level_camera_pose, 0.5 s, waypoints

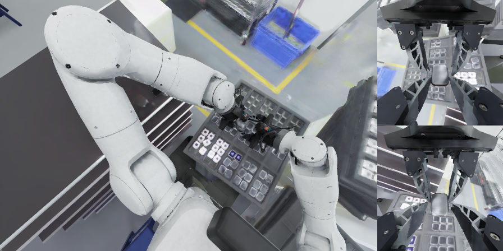R 235 627 167, -52 66 54, 54 -23 81, 54. L 212 625 181, 54 83 -13, -54 23 -81, 36. Camera 939, 0 97 25, 100 0 0
R559657292448566554554477581054 L553656295554583487446523419036

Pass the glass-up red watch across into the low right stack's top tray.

R559657292448567554555477581000 L553656295554583487446523419000
